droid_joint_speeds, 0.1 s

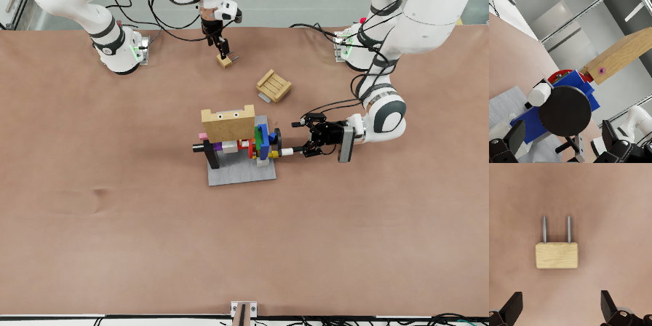R joints 37 2 48 -150 -7 152 -35, 32 -99 92, 2 0 -100, 80 60 2, 88. L joints -27 29 14 -135 -111 91 105, 462 165 169, 11 -99 0, -56 -6 83, 89. Camera 827 30 932, -34 -2 -94, 0 100 -2

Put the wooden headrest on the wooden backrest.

[0.14, 0.19, -0.07, 0.08, -0.33, -0.01, 0.29, 0.00, 0.00, 0.00, 0.00, 0.00, 0.00, 0.00, 0.00, 0.00]
